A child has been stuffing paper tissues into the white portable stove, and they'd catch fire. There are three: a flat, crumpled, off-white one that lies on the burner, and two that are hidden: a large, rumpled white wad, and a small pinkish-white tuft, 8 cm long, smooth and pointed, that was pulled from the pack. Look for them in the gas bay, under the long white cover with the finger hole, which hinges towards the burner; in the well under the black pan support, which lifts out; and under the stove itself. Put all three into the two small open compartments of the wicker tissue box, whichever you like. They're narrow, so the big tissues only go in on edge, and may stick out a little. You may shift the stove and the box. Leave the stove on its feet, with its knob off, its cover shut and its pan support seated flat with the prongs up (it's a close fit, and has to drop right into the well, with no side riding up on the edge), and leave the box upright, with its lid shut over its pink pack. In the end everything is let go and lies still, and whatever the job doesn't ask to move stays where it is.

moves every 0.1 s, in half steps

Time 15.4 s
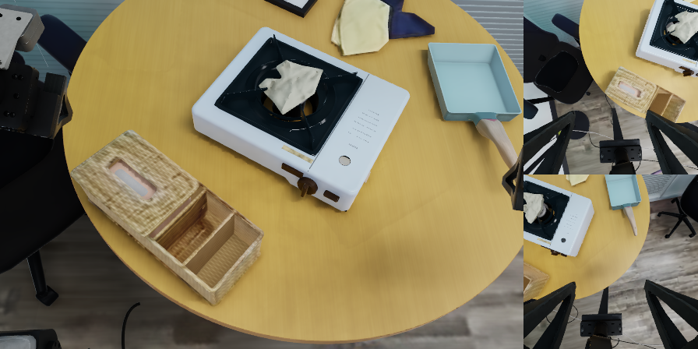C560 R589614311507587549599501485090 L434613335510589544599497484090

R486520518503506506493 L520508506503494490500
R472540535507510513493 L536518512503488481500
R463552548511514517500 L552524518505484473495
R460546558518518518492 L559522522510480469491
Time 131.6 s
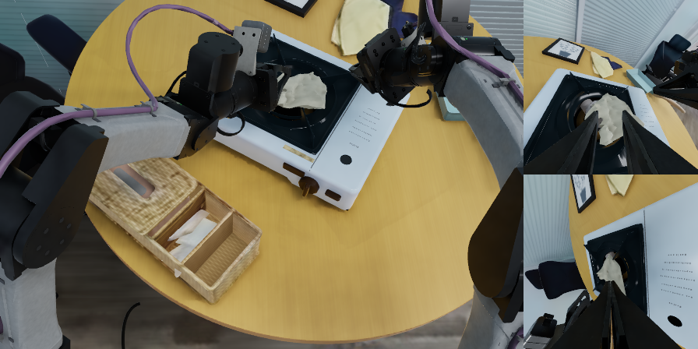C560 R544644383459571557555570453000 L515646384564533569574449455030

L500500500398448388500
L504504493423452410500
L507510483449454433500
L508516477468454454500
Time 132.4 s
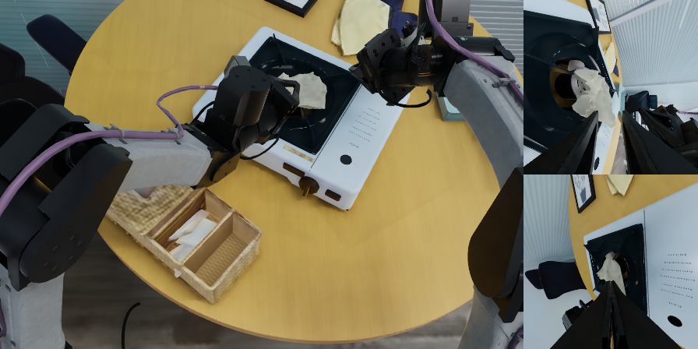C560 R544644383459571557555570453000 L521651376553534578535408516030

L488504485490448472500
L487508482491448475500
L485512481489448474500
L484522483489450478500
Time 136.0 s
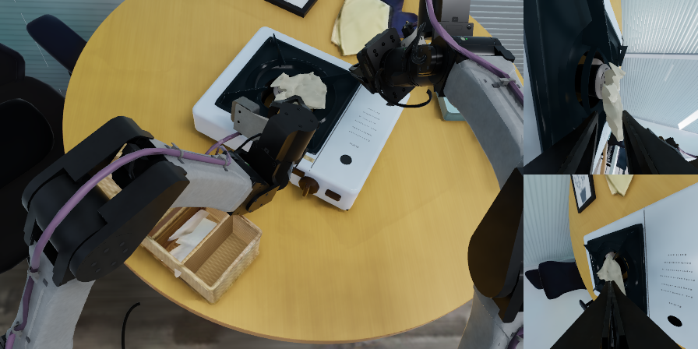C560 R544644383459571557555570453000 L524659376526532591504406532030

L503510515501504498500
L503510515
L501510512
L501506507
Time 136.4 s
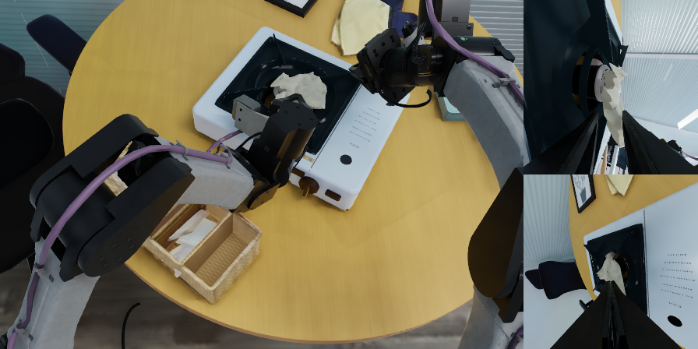C560 R544644383459571557555570453000 L525660377527532591504405532030

L500504504
L501504503
L501504503
L500504504
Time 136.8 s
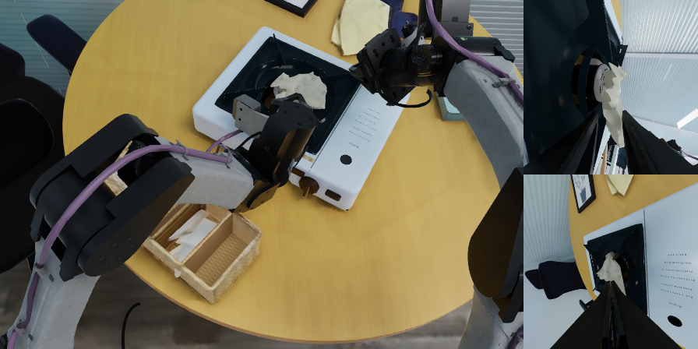C560 R544644383459571557555570453000 L525660377527531591504405532030

L500504504
L499504502
hold
hold
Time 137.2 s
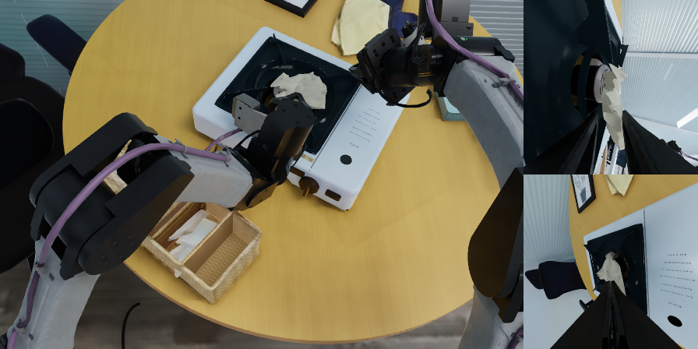C560 R544644383459571557555570453000 L525660378528532591504405532030

hold
hold
L500502500498500499495
L500502500498500499495
L500502500498500499490
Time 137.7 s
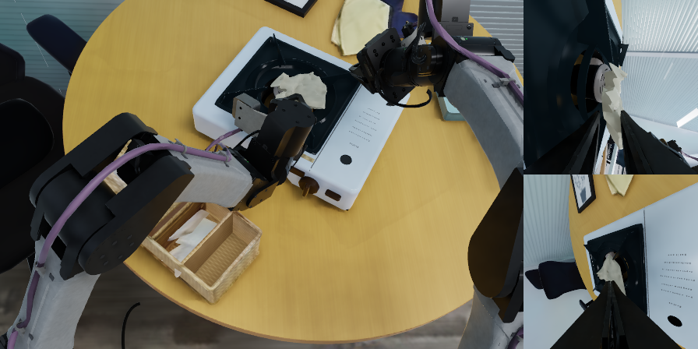C560 R544644383459571557555570453000 L525660378528532590504405532024

L498502499500500500490
L498502499500500500490
L498502499500500500491
L498502499499500502493
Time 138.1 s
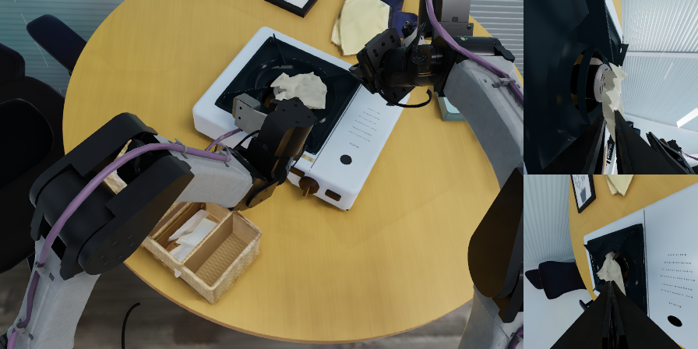C560 R544644383459571557555570453000 L525660378529532590504405532009

L498502499500500500495
L498504499499500502495
L498504499497500501495
L496506498
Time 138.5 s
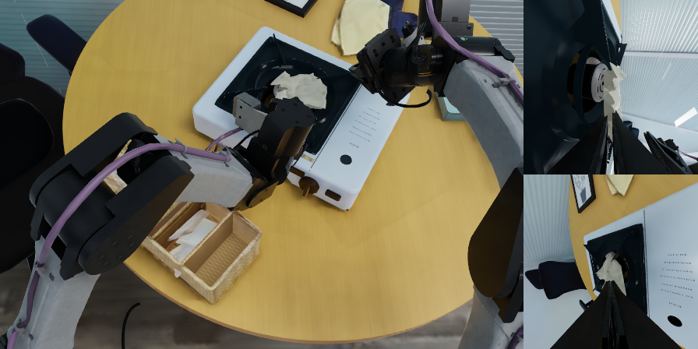C560 R544644383459571557555570453000 L525659378529530591503405531005

L496508498
L496508498
L496508498496498503505
L496508498
L496508498
L496508498
L497508496
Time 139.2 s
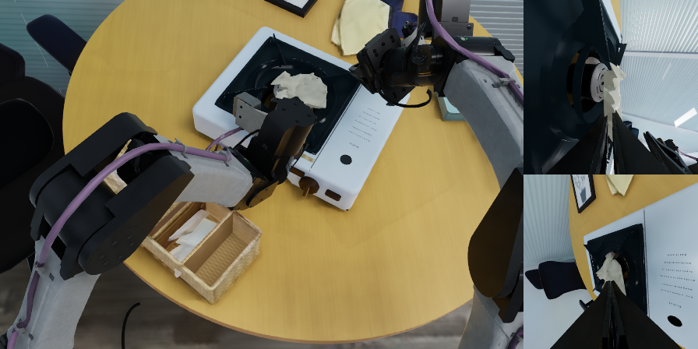C560 R544644383459571557555570453000 L525659378529531591503405531005

L497508496
L497508496
L497508496
L497508496
L496508498
L496508498
L496506498
L496506498
L496506498
L497506496
L496506498
L496506498
L496506498
L497506496
L496506498
L496504498
L496504498
L499506497
L498504499
L498504499
L497500496
L497494494
L497492494
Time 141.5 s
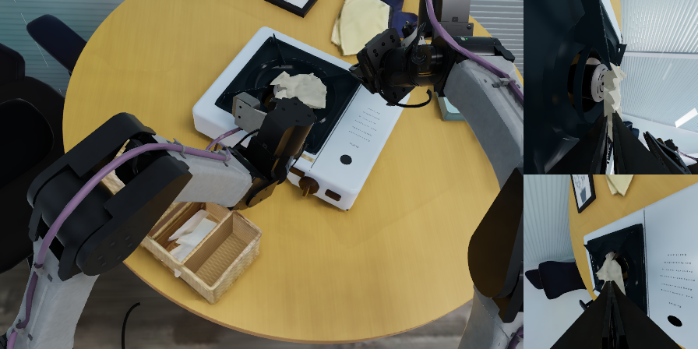C560 R544644383459571557555570453000 L525659378528531591503405532005

L497488492
L499484493
L499482493
L499480493
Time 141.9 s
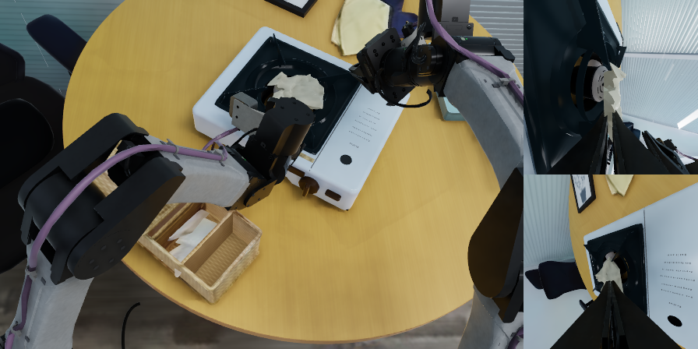C560 R544644383459571557555570453000 L523658377528533590504406533005

L501476494
L504476493
L505472494
L506468492505502496500
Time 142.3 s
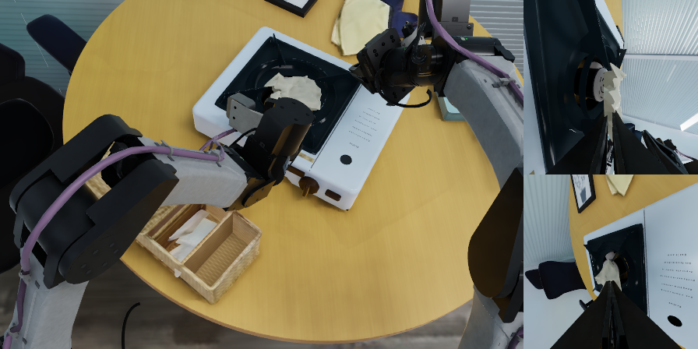C560 R544644383459571557555570453000 L522658375526535590505406534005

L507466495505502496500
L509464496505504494500
L513460498506504492500
L514458498506504492500
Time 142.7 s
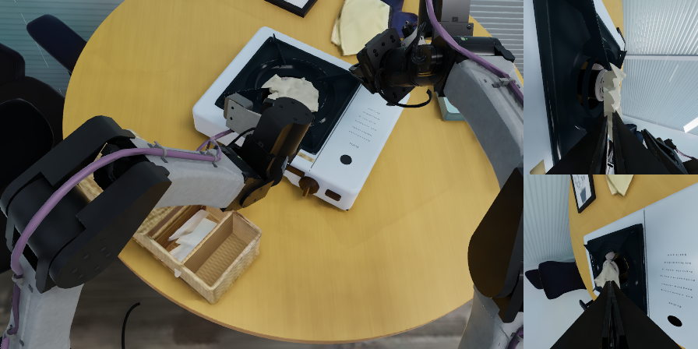C560 R544644383459571557555570453000 L521657374525536590507407536005

L516452499509504491500
L519448499509504491500
L518446500510504489500
L520440501511504488500
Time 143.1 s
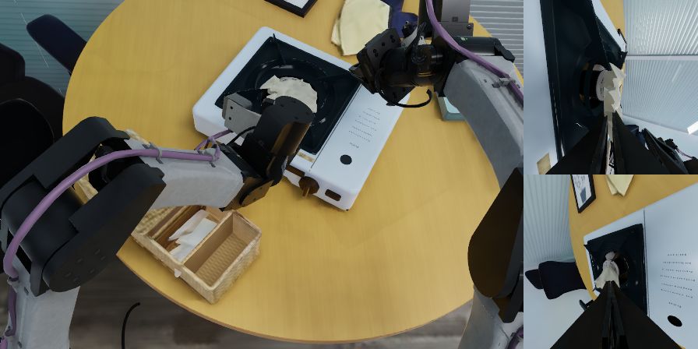C560 R544644383459571557555570453000 L520657373524538589509408537005

L521436502511504488500
L521434502512504486500
L522434505513504484500
L526436507514504482500
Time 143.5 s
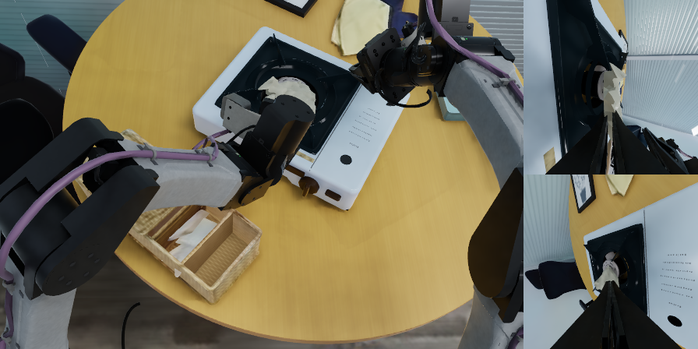C560 R544644383459571557555570453000 L519656372523540589510408539005

L527436509516504483500
L527436509516504483500
L527436509516504483500
L527436509516504483500
L527436509516504483500
L524438510516504483500
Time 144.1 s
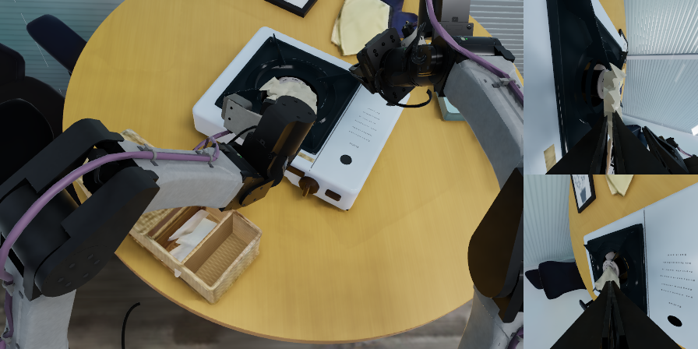C560 R544644383459571557555570453000 L520656372524540589510408538005

L521440511516504483500
L518446514513502484500
L512460511511502488500
L508478506506502492500
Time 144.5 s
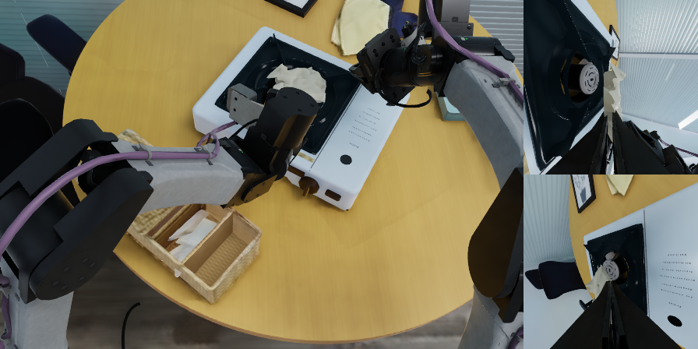C560 R544644383459571557555570453000 L523649373527533590504406533005

L501496503
L497504501
L497508501
L496510498
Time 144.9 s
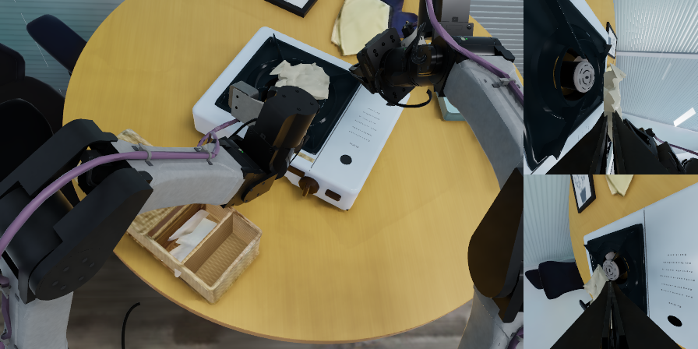C560 R544644383459571557555570453000 L523647374529531591503405532005

L496510498
L496510498
L496510498
L496510498
L496510498
L497510496
L499508497
L498506499
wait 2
R509496471502500496514 L498488490497510510500
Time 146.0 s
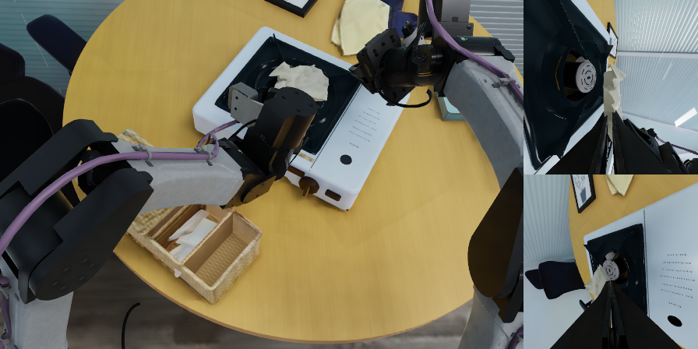C560 R544645383459571557555569453002 L523648373529532590504405532005

R518492444502500492514 L497470480495520518500
R521486434503500490509 L493462478495522522500
R526468437511502488514 L489454474494526524500
R529464436512502486514 L485464472492528528500
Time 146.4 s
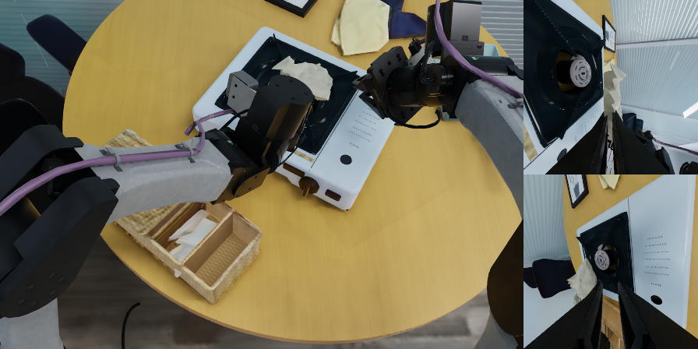C560 R546644371462573556557567452023 L523641370536535587515406532005

R529476441510502485508 L485482472492528528500
R530480439510502485515 L484490467491530529500
R532484435510502485515 L481496458490532531500
R529488441507502486508 L480502460489528530500
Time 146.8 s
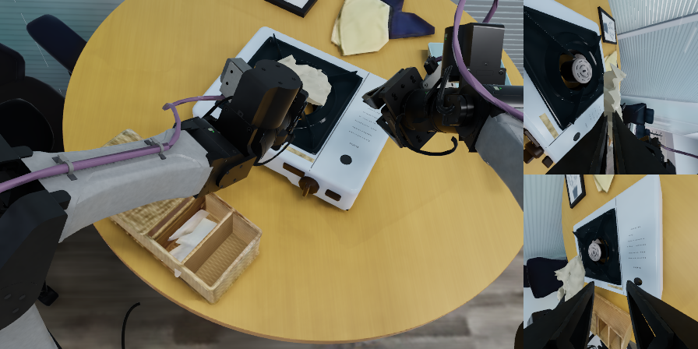C560 R550641359467574558561564454041 L520637365542542580531410531005

R530482439507502486514 L479502455490530531500
R529480436508502484514 L475504453490532531500
R528490438506502485508 L476506456490528528500
R529490432504502484515 L472506454490530528500
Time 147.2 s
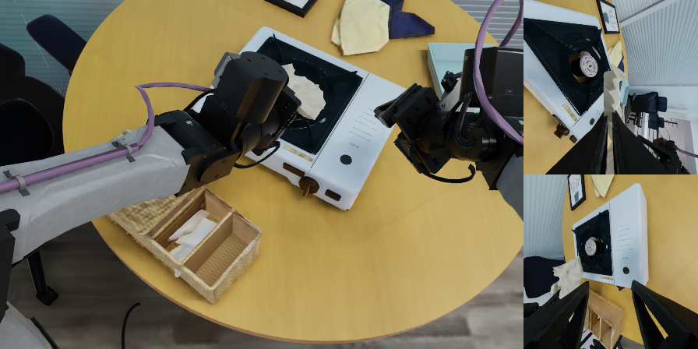C560 R553638349472573562565562457058 L517635359548550573546416528005

R531492428503502486515 L473506452490532531500
R529500432500502487508 L476508456490528528500
R520504454498502490500 L472502449490532531500
R511508479497502494500 L471498444489536535500
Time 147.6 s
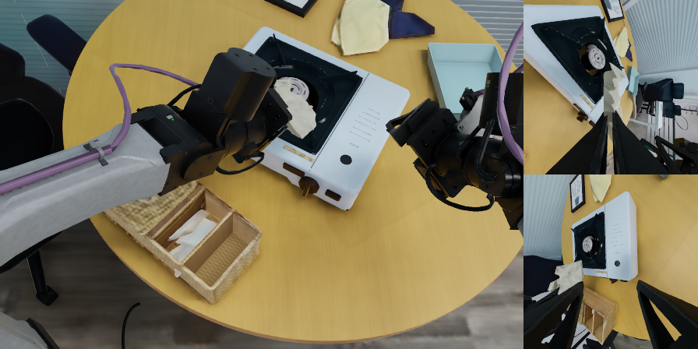C560 R556635340476572565568560458069 L513636351550559563561424523005

R507514495496500495500 L466490439489540537500
R506518497495500497500 L467480438491542538500
R505516496 L467482438491544538500
R505516496 L465490437489546537500
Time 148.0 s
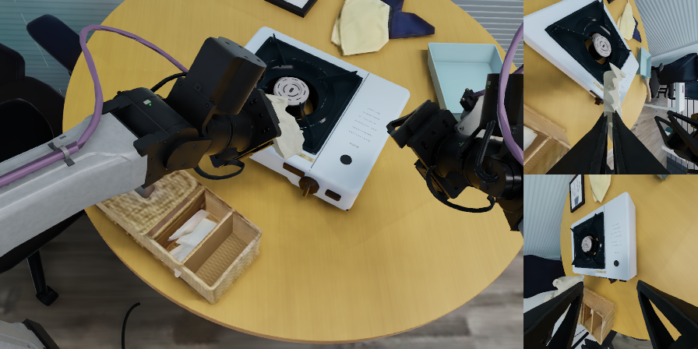C560 R557635340476573564569559458069 L509633343550570551577437512005

R504514497 L464498436489546539500
R504510500 L462500435488544541500
R502506501 L462498435489544539500
R502506501 L462496435489544539500
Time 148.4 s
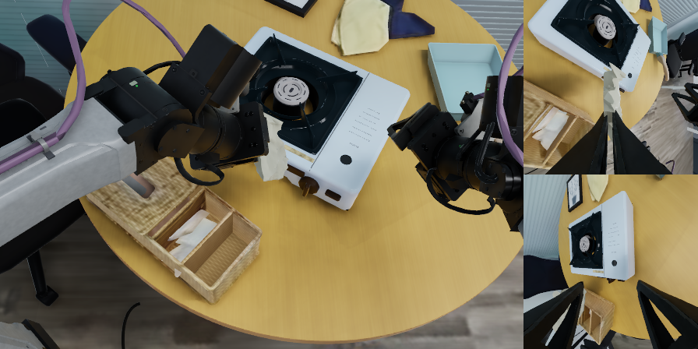C560 R557636339477574564569559457069 L504633335546581537588452497005

R499506502 L462500435489546539500
R499504502 L463502433488546541500
L465506434486546540500
L466512435485546542500
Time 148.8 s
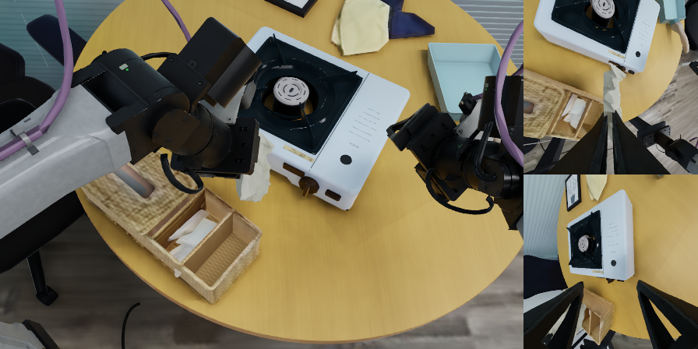C560 R557637340477574563569558457069 L499631327538589526592467478005

L465518437484546544500
L465522438484544544500
L463518442485542542500
L462514451489536539500
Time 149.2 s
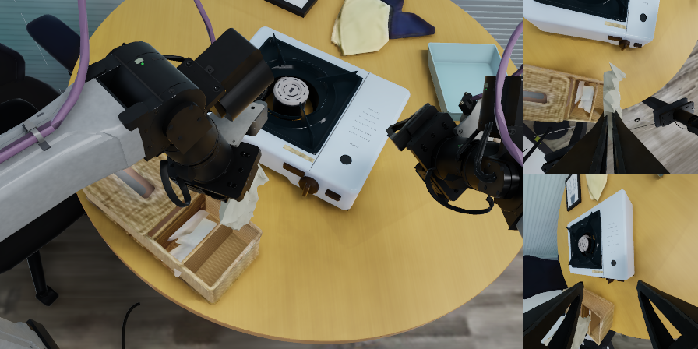C560 R557637340477574563569558457069 L496633319527595513589481460005

L467510460490530536500
L474508473492520528500
L475506478492516523500
L476506481493514521500
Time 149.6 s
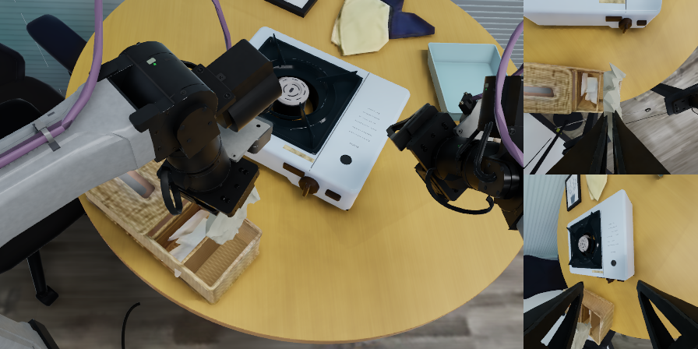C560 R557637340477574563569558457069 L493633315518598509586488450005

L479506480493514521500
L482504479493514521500
L481504481493514521500
L482504484494512520500
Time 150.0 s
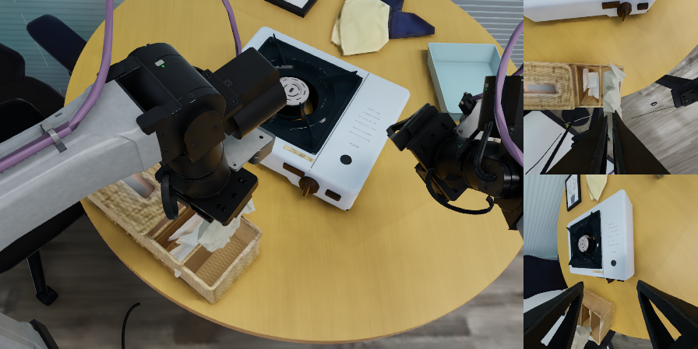C560 R557637340477574563569558457069 L491634312513599506582493444005

L483504489496508516500
L486502493497504514500
L489502494496502512500
L491502495497500510500
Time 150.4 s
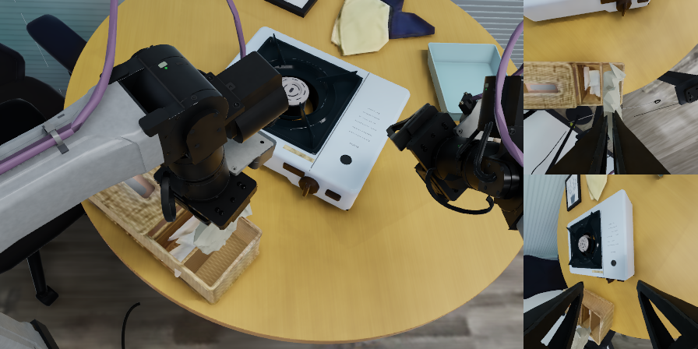C560 R557637340477574563569558457069 L491634312511599506581494441005

L493502496497500510500
L492502498497500510500
L494502499496500507500
L494500499
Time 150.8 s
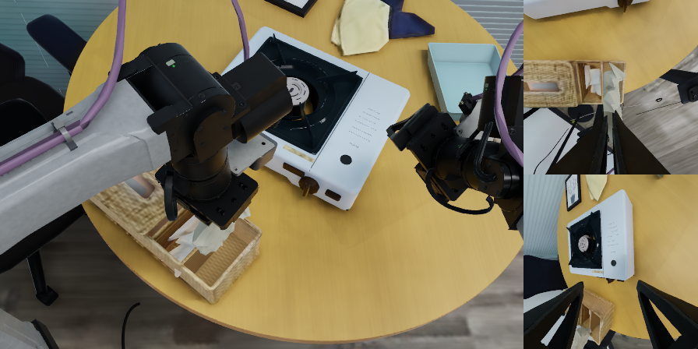C560 R557637340477574563569558457069 L490634312508600505581496441005

L495500497
hold
hold
hold
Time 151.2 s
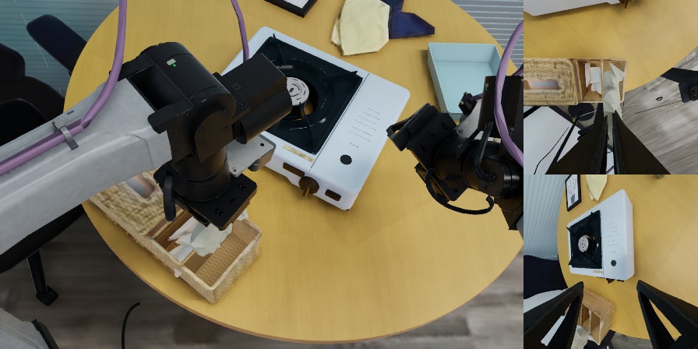C560 R557637340477574563569558457070 L490634311507600504581497441005

hold
L502506501499500502500
L502512501
L502514501496500503500
L501520503
L502524501495500504500
L503524499495500504500
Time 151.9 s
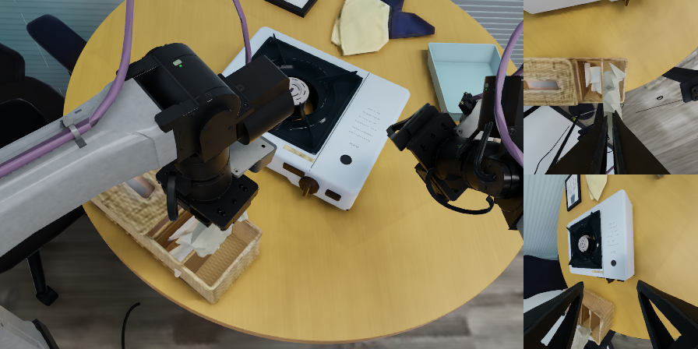C560 R557637340477574563569558457069 L490635311505600503581497441005

L501528498493500505500
L498530499493500505500
L499530497493500505500
L501530498493500505500
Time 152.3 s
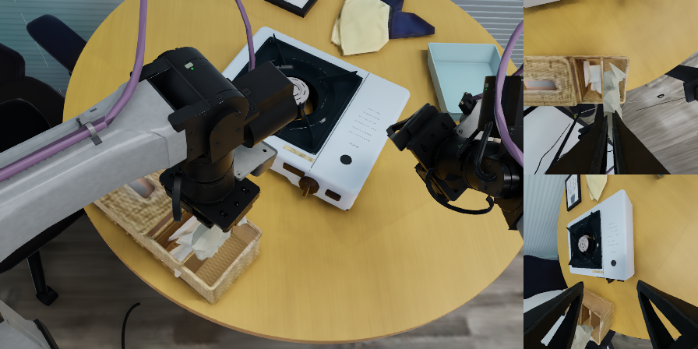C560 R557637340477574563569558457069 L490638311503600500581498441005

L500530500493500505500
L500530500494500503500
L500530500494500503500
L500530500494498503500
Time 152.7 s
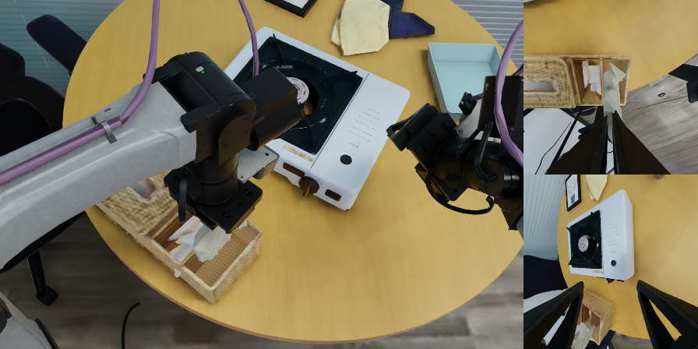C560 R557637340477574563569558457070 L490640312501600499580499440005

L500530500494498503500
L500530500493498505500
L500530500491498504500
L500530500491498504500
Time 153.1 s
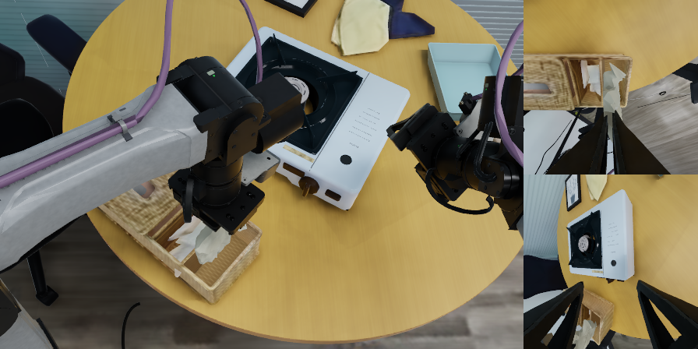C560 R557637340477574563569558457070 L491643312498600497580500441005

L500528500492498503500
L501528498492498503500
L501528498492498503500
L501530498491498504500
